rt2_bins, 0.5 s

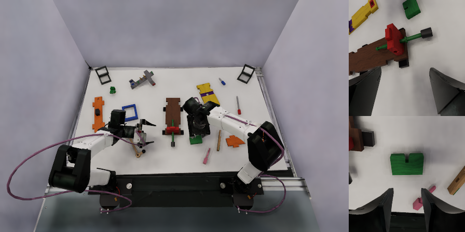R 229 -111 83, 24 3 -97, 12 -99 0, 45. L 232 111 97, 5 -95 -30, -88 10 -46, 78. Camera -184 -1 961, 51 1 -86, 0 -100 -1

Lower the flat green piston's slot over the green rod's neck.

0 132 129 103 127 127 128 14 128 128 128 128 128 128 41
